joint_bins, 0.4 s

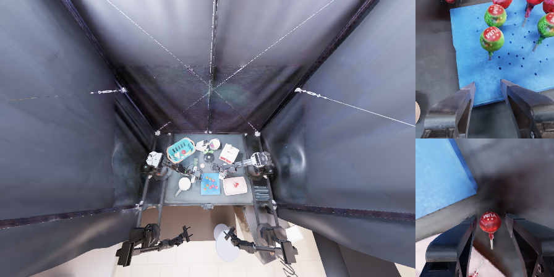R joints 5 9 31 2 52 28, -40 -150 14, -2 -7 -100, 92 -40 1, 33. L joints -10 10 55 -2 -30 1, -70 60 32, -13 -80 -58, -99 17 0, 31. Camera -252 44 1246, 44 -3 -90, 0 -100 3

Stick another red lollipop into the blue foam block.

128 128 128 128 128 128 29 128 128 128 128 128 128 126
